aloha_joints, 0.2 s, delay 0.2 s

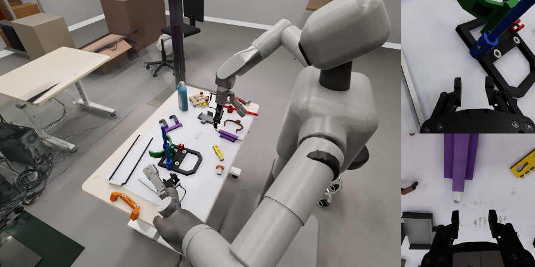R joints 101 45 -128 -99 -23 -32 47, 396 -206 91, 5 5 -100, -3 100 5, 39. L joints -42 63 81 -89 -85 4 -19, 456 187 61, 55 -67 -50, -51 -74 44, 31. Camera 95 614 844, 32 -65 -69, -90 -44 0
[-0.728, 1.096, 1.419, -1.550, -1.483, 0.068, -0.329, 0.44, 1.770, 0.784, -2.240, -1.735, -0.408, -0.561, 0.813, 0.55]

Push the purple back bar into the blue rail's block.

[-0.728, 1.096, 1.419, -1.550, -1.483, 0.068, -0.329, 0.44, 1.729, 0.791, -2.212, -1.717, -0.370, -0.543, 0.884, 0.57]
